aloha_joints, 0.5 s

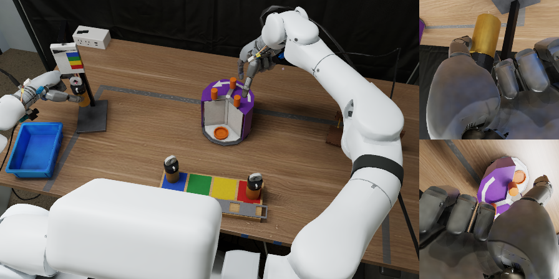R joints 32 -31 -88 -70 -1 -6 56, 651 -77 238, -32 1 -95, -94 -16 31, 94, tips -35 -103 244, -33 -217 244, -3 -139 141, 17 -141 135, 35 -148 125. L joints 55 52 -6 -74 9 -16 -22, 601 453 158, 27 -51 -81, 89 45 1, 38, tips -62 142 224, -62 192 226, -30 149 127, -9 151 124, 10 157 116. Camera -168 -104 1093, 58 10 -81, 17 -98 0
[0.956, 0.908, -0.108, -1.295, 0.154, -0.282, -0.382, 0.39, -0.062, 0.142, 0.224, -0.062, 0.192, 0.226, -0.030, 0.149, 0.127, -0.009, 0.151, 0.124, 0.010, 0.157, 0.116, 0.564, -0.544, -1.543, -1.219, -0.012, -0.111, 0.970, 0.99, -0.035, -0.103, 0.244, -0.033, -0.217, 0.244, -0.003, -0.139, 0.141, 0.017, -0.141, 0.135, 0.035, -0.148, 0.125]

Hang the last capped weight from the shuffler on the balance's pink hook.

[0.906, 0.878, -0.055, -1.198, 0.185, -0.346, -0.346, 0.00, -0.062, 0.142, 0.224, -0.062, 0.192, 0.226, -0.030, 0.149, 0.127, -0.009, 0.151, 0.124, 0.010, 0.157, 0.116, 0.564, -0.544, -1.543, -1.219, -0.012, -0.111, 0.970, 1.00, -0.035, -0.103, 0.244, -0.033, -0.217, 0.244, -0.003, -0.139, 0.141, 0.017, -0.141, 0.135, 0.035, -0.148, 0.125]
